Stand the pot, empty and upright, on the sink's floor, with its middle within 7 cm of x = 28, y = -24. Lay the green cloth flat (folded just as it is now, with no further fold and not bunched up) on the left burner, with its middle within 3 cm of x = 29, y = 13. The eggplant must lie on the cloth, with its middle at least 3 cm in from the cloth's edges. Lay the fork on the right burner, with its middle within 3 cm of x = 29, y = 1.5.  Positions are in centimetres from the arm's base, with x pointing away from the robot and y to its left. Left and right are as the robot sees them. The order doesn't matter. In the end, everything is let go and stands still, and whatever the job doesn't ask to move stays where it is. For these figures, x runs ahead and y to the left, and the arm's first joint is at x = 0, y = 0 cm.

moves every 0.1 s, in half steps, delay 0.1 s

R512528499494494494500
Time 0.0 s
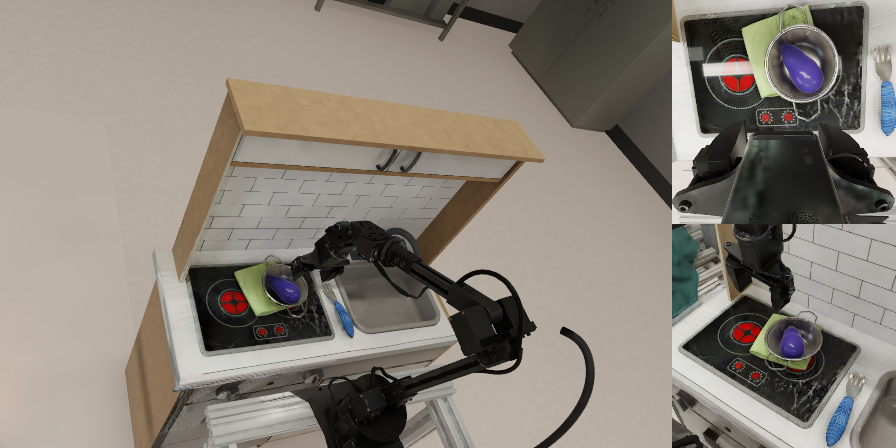C542 R566676395486598516406492468056

R517554501491484489500
R522566500487484487500
R519562504489486488500
R516552506492488491500
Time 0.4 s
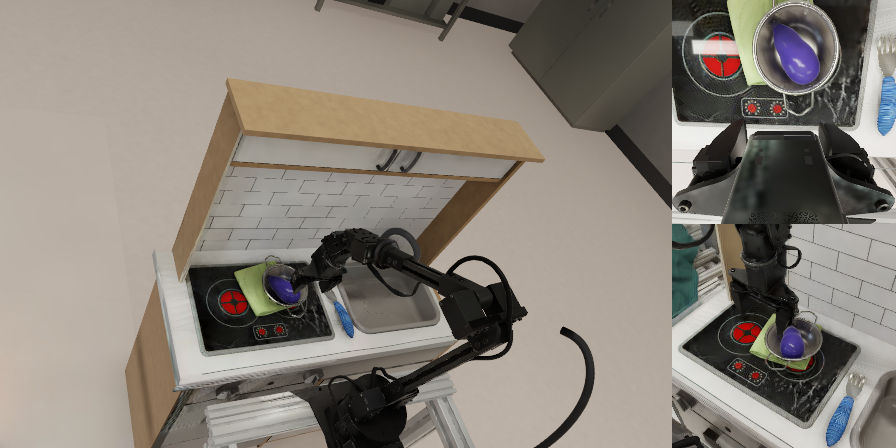C542 R569686394492599507409496459056

R512542504493490493500
R508530504497494495500
R503526505499494496500
R502522506501494497500
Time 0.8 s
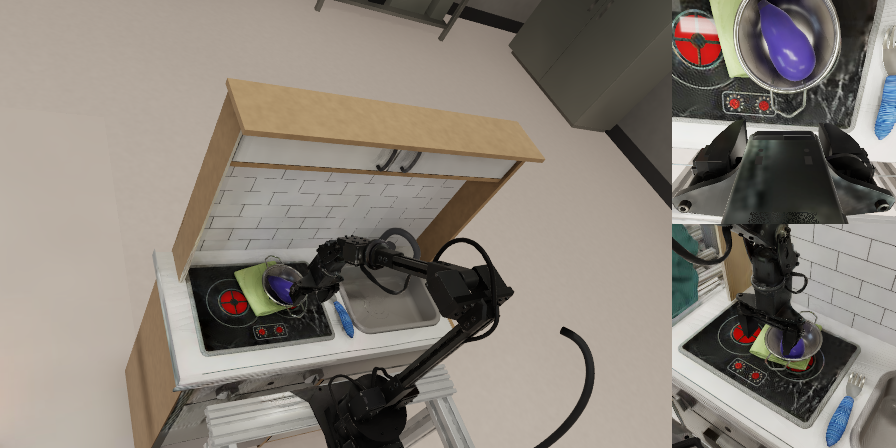C542 R571693394497600502410498455056

R501522504499494498500
R501520504499494498500
R502518506
R500518507501494497500
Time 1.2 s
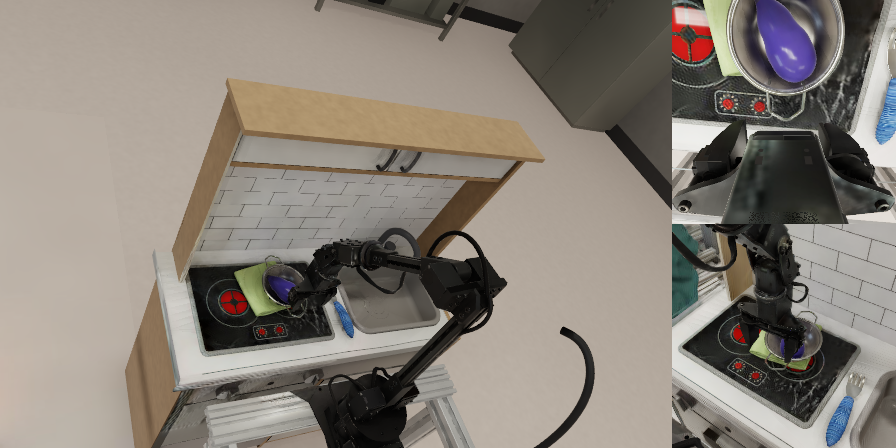C542 R572696394498600500411498454056

R502518506501494497500
R499512506
R497506507
R497504507
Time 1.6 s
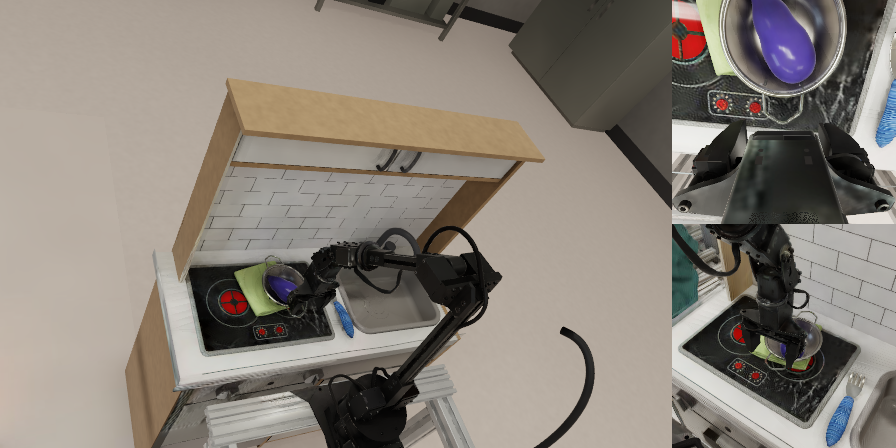C542 R572698394499600499412499453056

R497504507
R497504507
R497502507
R497502507
R497504507
R497504507
R497502507
R497502507
R497504507
R497504507
R497502507
R497502507
R497504507
R497504507
R497502507
R497502507
R497504507
R497504507
R497502507
R497502507
R497504507
R497504507
R497502507
R496516508
R495530511
R497540507
R499544506
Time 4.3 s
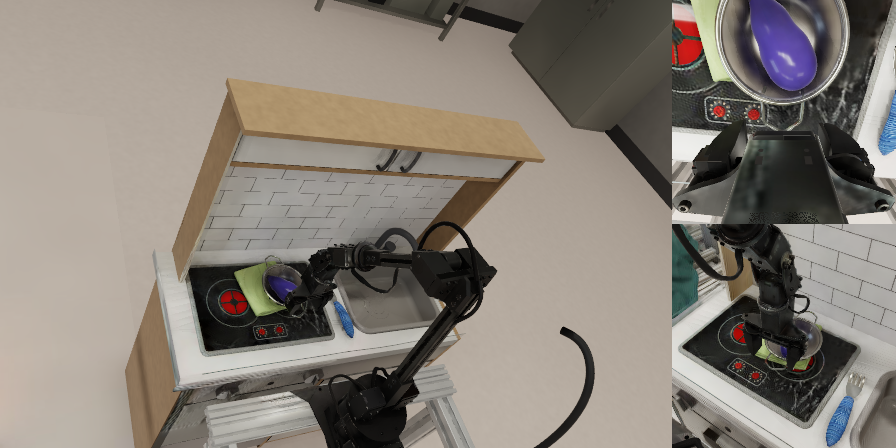C542 R572701395499600500412499453056

R498536504
R499526503
R498516504
R498512504
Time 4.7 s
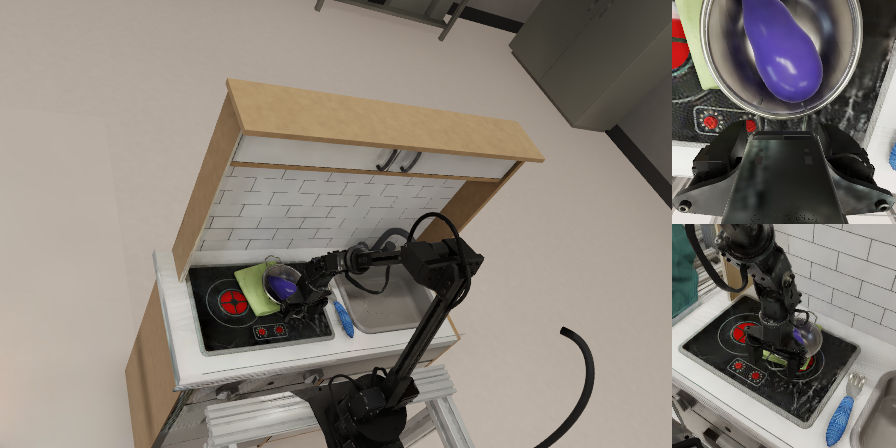C542 R572707395499600500412499453056

R496508505500498500460
R497504507501498502460
R497502507503496501460
R496502508503496501466
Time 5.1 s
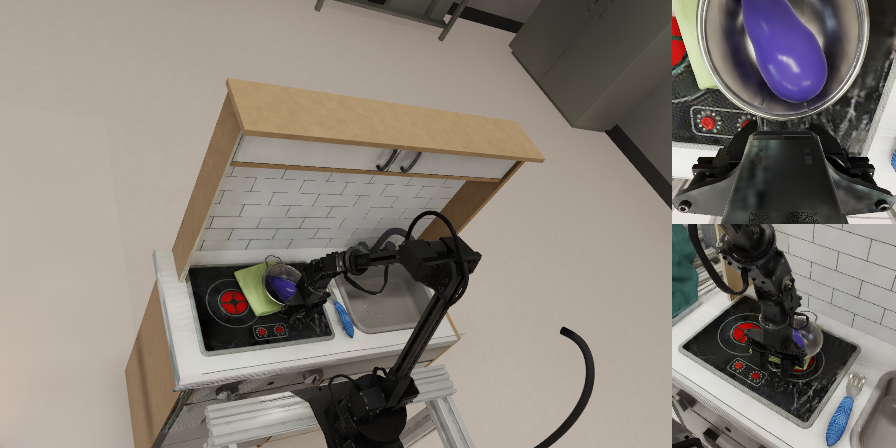C542 R572708394500600499412499452035

R496502508503498501466
R497502507503498501466
R497488507
R497472507
R504464509
R508456516
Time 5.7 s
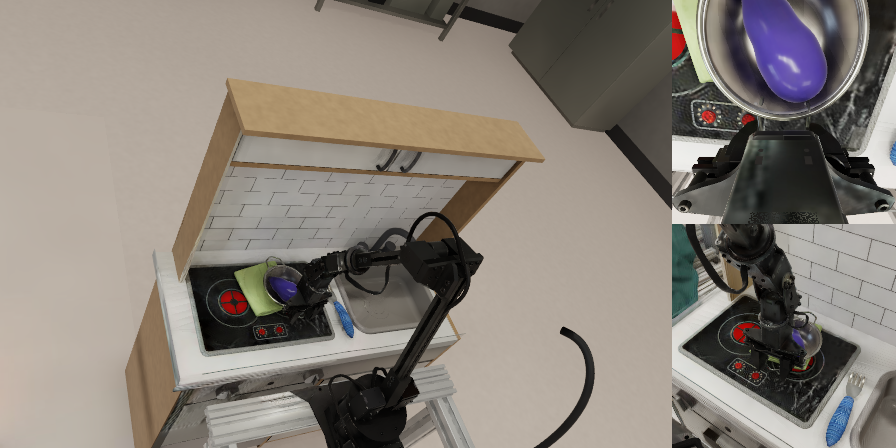C542 R573705394501600497412499452035

R506472516507498503490
R499486513507498503490
R497494509
R497496509
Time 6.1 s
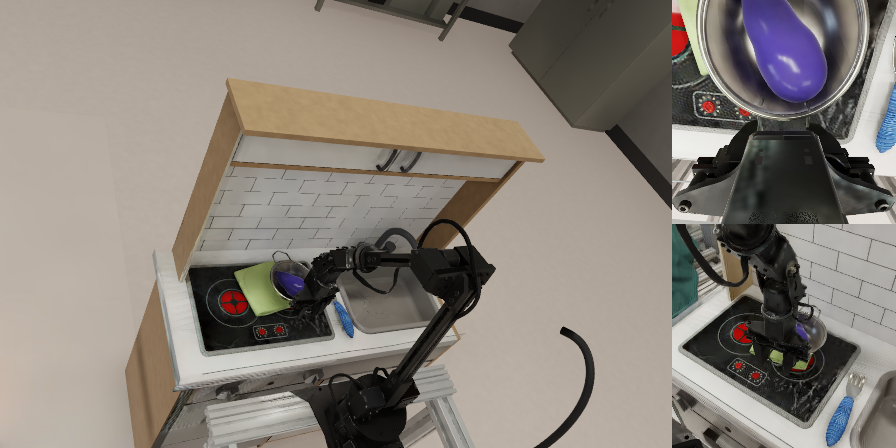C542 R574702394500600498412499452035

R497496509
R497496509
R497496509
R495496511
R496496508
R497496507
R497496507
R497498507
R497498507
R497498507
R497498507
R497498507
R497498507
R498498504
hold
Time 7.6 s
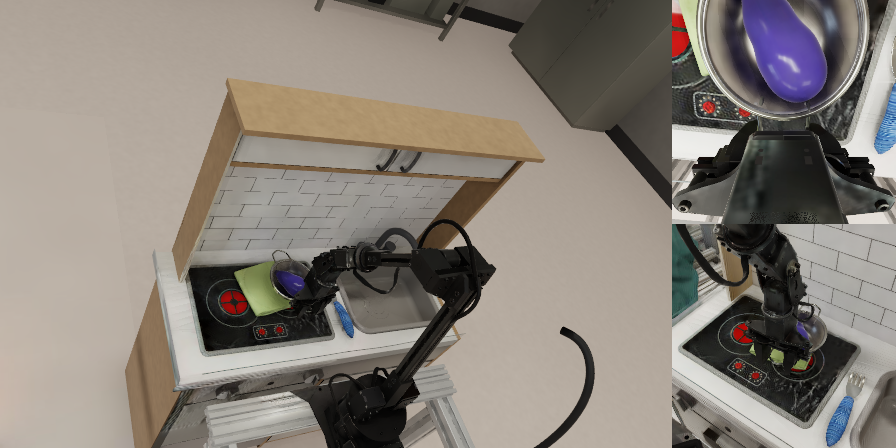C542 R574702394500600498412499452035

hold
R515500512500516500490
R532502519500532500490
R543502524500542500490
R544506523498542501490
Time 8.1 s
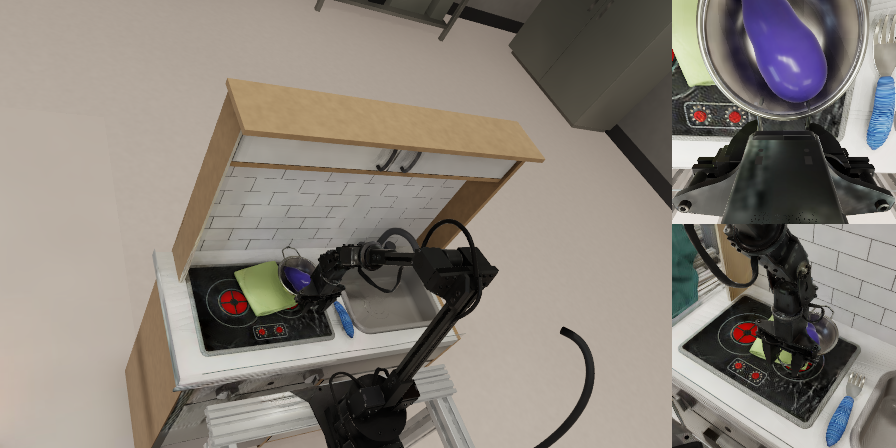C542 R579701398499600500406499466035

R544506523500542500490
R543506522499542498490
R542508520497540499490
R543508522498540501490
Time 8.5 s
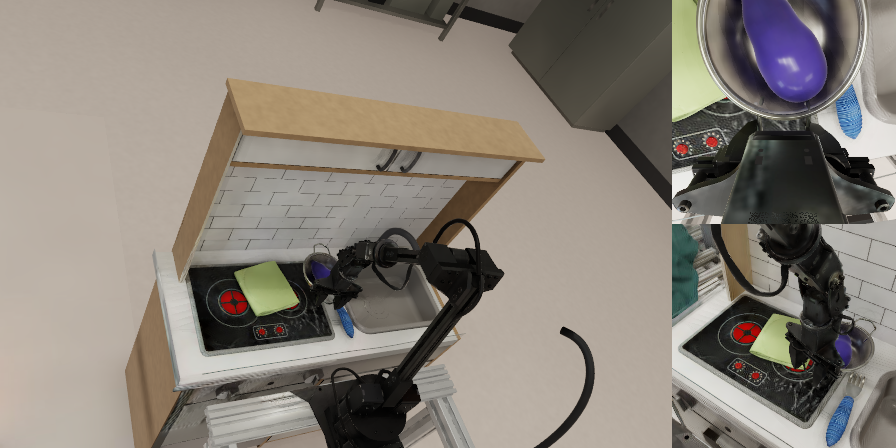C542 R586701403499600501401500490035

R544508519498542501490
R544508519497544499490
R542510520497542499490
R542508520497540502490
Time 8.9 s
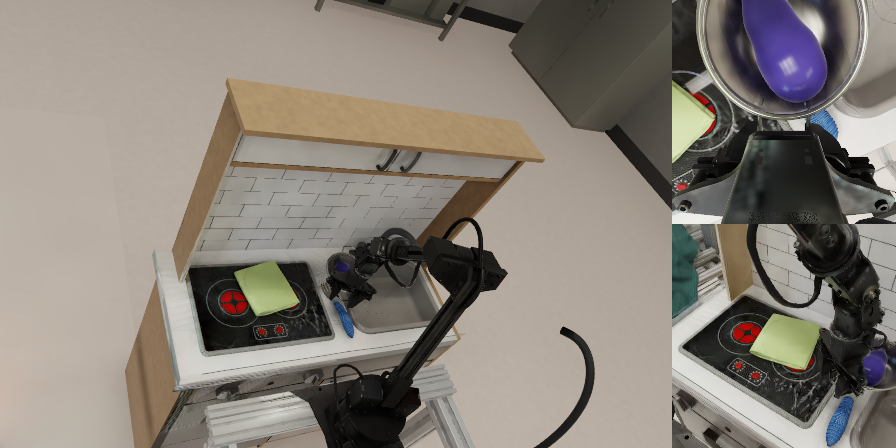C542 R595702408500600502402499519035

R543508517496540501490
R544508519497544499490
R541508518498542501490
R543508517498540501490
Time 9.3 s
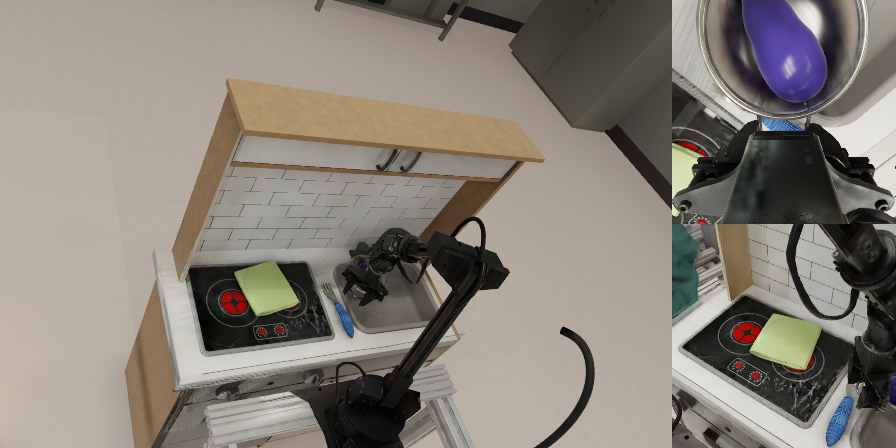C542 R604703412500600502411499545035

R543512517496542501490
R543516517496542501490
R536526514497540502490
R534532511497540502490
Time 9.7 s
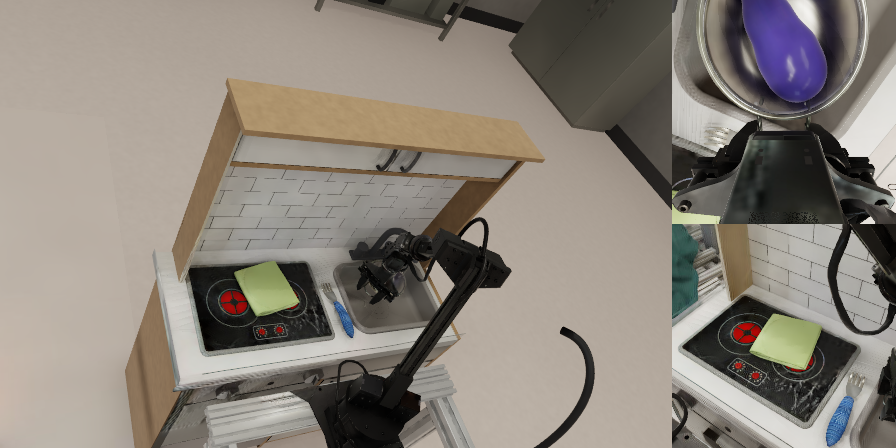C542 R613704417501600502427499568035

R526548509498528501490
R518558505498512501490
R508542502498506501490
R502536499
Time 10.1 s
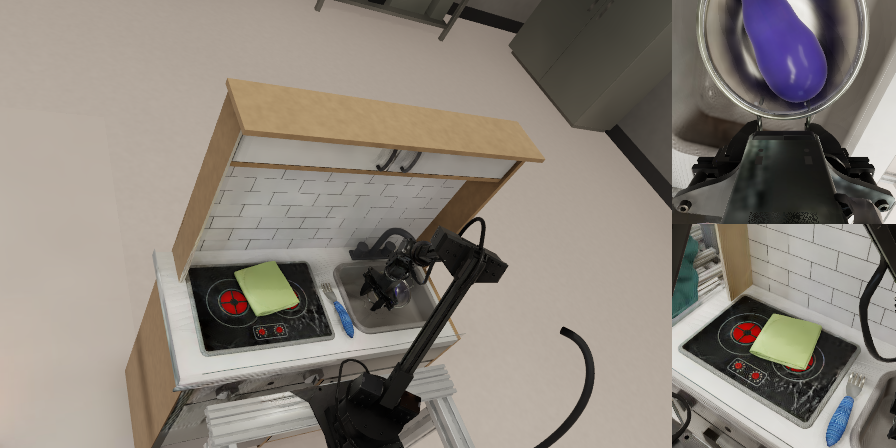C542 R617712418500600499438501578035

R498538501
R498538501
R499534498
R499528498
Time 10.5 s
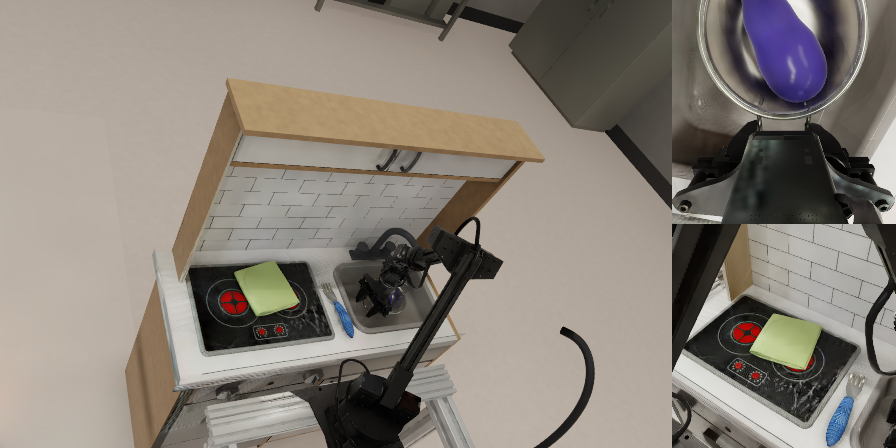C542 R618718418500600500438500579035

R498522501
R498520501
R498520501
R498520501
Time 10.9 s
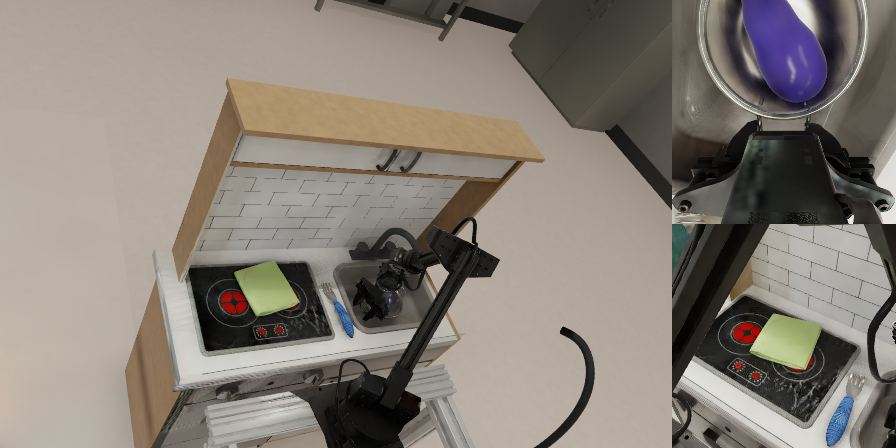C542 R618722418500600500438500579035

R498516501
R498514501
R498510501500502500522
R499506498500502500522
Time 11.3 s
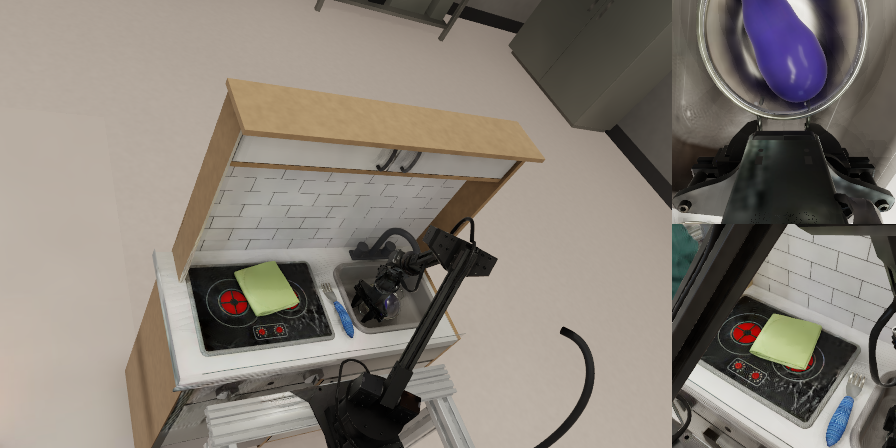C542 R618724418500600499438500579036

R498504501500502500517
R497506499
R499506498
R499504498
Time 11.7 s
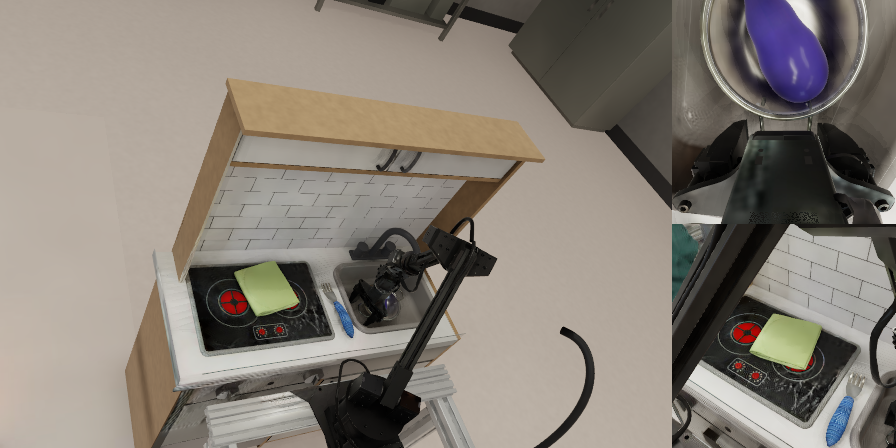C542 R618724419500600500439500579054

R498506497
R498506497
R496506498
R497506499
R499506498
R499504498
R498506497
R498506497
R497506499
R497506499
R498506497
R499504498
R498506497
R498506497
R498506497
R498506497
R498506497
R498506497
R498506497
R498506497
R498506497
R498506497
R499504498
R499504498
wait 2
R499472498
R499442498
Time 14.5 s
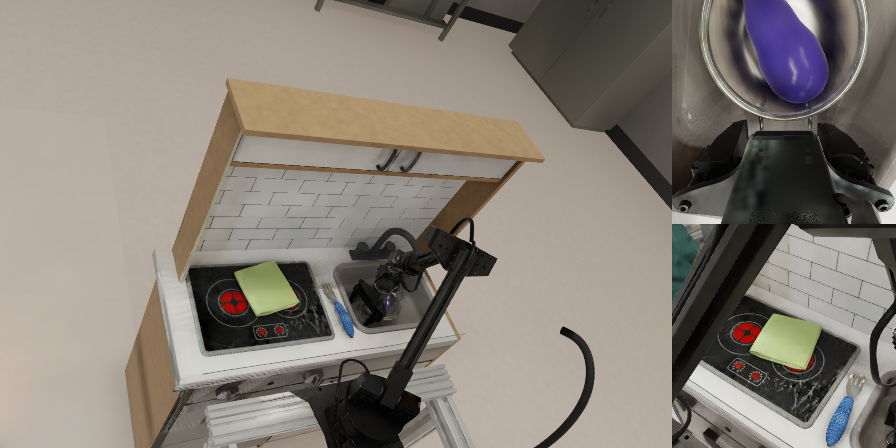C542 R618724418500600500439500579054

R493422497500492500500
R491410501503482501500
R467428493500470500500
R448442491500464500500
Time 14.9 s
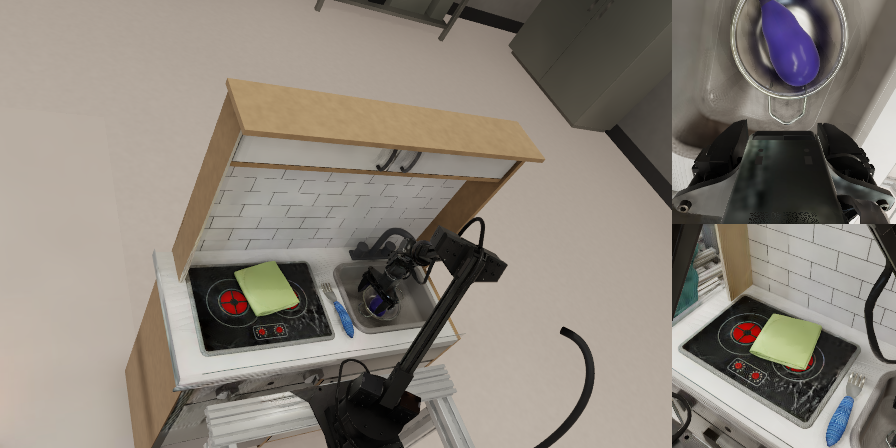C542 R617708419501600502433499574054

R428468486498458501500
R419484487498458501500
R445494489497472499500
R445496489497472499500
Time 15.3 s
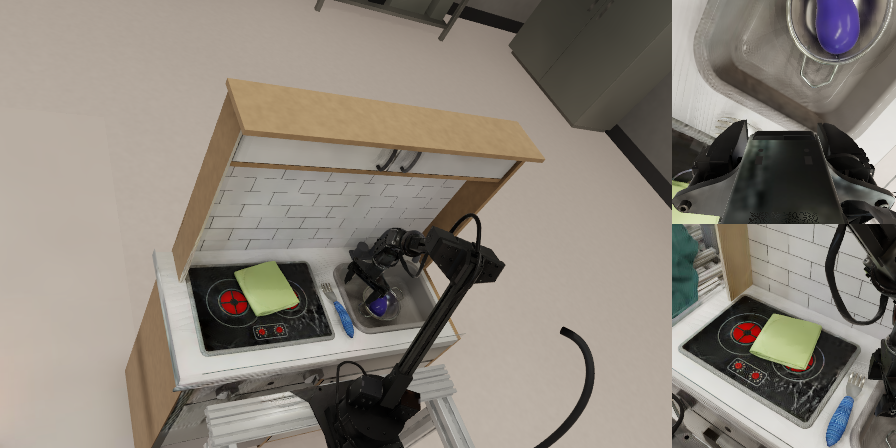C542 R605705418500600501418500557054

R432496485498464501500
R448496487498472501500
R445496486500472500500
R433496487500464500500
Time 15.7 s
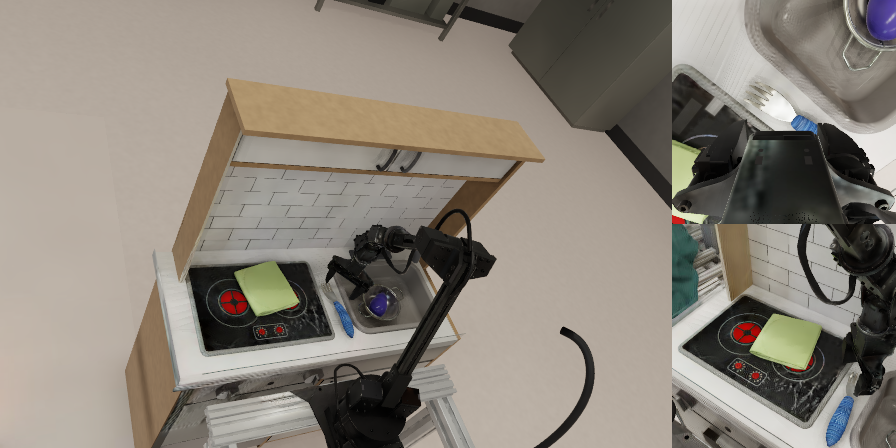C542 R595704416500600500409500542054

R447496489498472501500
R443498487498472501500
R432498488500464500500
R447498489500474500500
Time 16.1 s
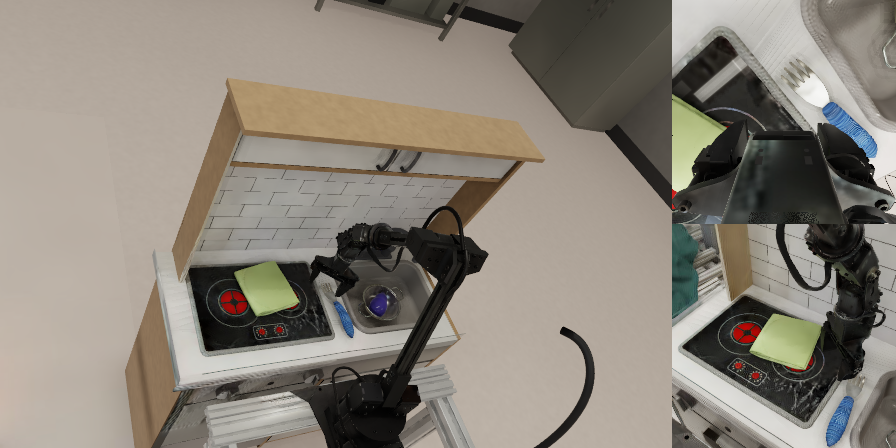C542 R583704414500600500402500521054

R443500487497472499500
R435502488499464498500
R448500491500472500500
R452508486497476499500
